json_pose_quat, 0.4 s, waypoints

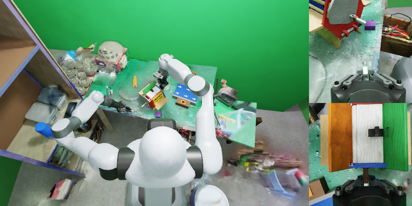R 619 -51 96, -7 7 -99, 71 70 0, 12. L 473 191 18, -4 -74 -67, -100 5 1, 11. Camera -128 30 1247, 48 -2 -88, -2 -100 1
{"right": {"position": [0.619, -0.051, 0.096], "rotation": [0.047, -0.386, -0.921, -0.018], "gripper": 0.012}, "left": {"position": [0.473, 0.191, 0.018], "rotation": [0.299, 0.630, -0.660, 0.279], "gripper": 0.011}}

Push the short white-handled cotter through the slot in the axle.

{"right": {"rotation": [0.046, -0.386, -0.921, -0.018], "gripper": 0.000}, "left": {"position": [0.452, 0.162, 0.096], "rotation": [0.201, 0.480, -0.804, 0.287], "gripper": 0.000}}
